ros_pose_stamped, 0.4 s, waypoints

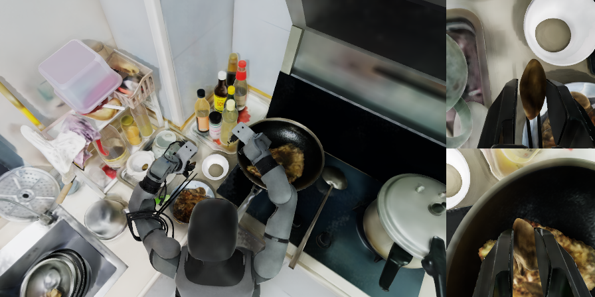R 415 -86 190, 49 12 -86, 67 -68 29, 16. L 361 132 110, 45 -34 -82, -62 -78 -1, 23. Camera -115 -16 1017, 53 3 -85, 7 -100 1
right_pose: {position: {x: 0.4148, y: -0.0860, z: 0.1904}, orientation: {x: 0.881, y: 0.395, z: 0.256, w: 0.049}}
right_gripper: {position: 0.0156}
left_pose: {position: {x: 0.3606, y: 0.1318, z: 0.1100}, orientation: {x: 0.901, y: -0.316, z: 0.282, w: 0.091}}
left_gripper: {position: 0.0230}

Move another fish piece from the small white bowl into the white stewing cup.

right_pose: {position: {x: 0.4021, y: -0.0133, z: 0.1878}, orientation: {x: 0.733, y: 0.614, z: 0.269, w: 0.114}}
right_gripper: {position: 0.0118}
left_pose: {position: {x: 0.3216, y: 0.2340, z: 0.1338}, orientation: {x: 0.917, y: -0.226, z: 0.320, w: 0.074}}
left_gripper: {position: 0.0197}
